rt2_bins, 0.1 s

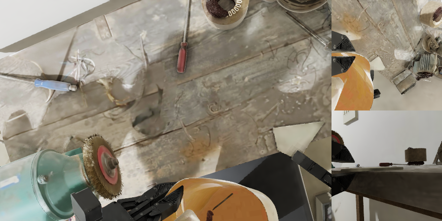R 104 -190 7, 76 65 -3, -4 0 -100, 19. L 127 77 188, 18 -74 -65, -62 -60 51, 8. Camera 290 -71 850, 0 19 -98, -25 -95 -18

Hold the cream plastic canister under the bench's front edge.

0 118 120 128 128 128 128 192 144 131 139 125 126 124 255
